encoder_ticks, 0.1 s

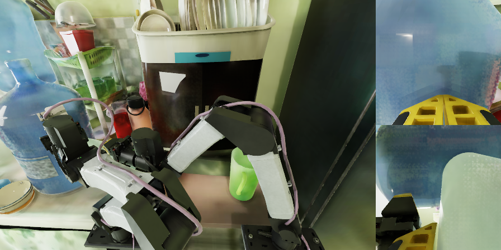R joints 75 114 62 52 6 90, 163 309 213, 36 93 -1, 0 -1 -100, 9. L joints 59 28 19 11 13 -2, 173 448 283, 69 72 3, 72 -69 2, 0. Camera -259 1 559, 85 8 -52, 7 -100 -3
2902,3346,2749,2636,2114,3071,9,2719,2370,2264,2177,2191,2031,0

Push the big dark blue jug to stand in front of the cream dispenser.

2890,3368,2786,2627,2102,3068,0,2712,2420,2269,2220,2190,2031,0
